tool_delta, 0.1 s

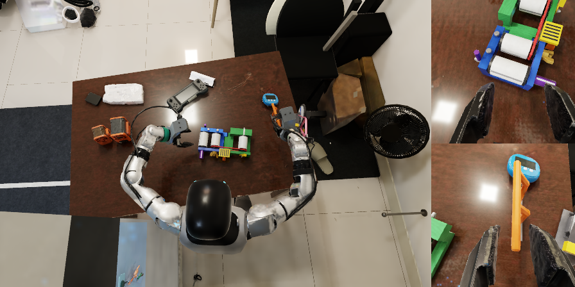R 263 952 402, -18 64 75, 97 2 22, 30. L -120 947 335, 76 64 12, 15 0 -99, 56. Camera 1078, -1 95 31, 100 1 0

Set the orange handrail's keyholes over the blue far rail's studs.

R511501497499504499501 L501500500499501500499
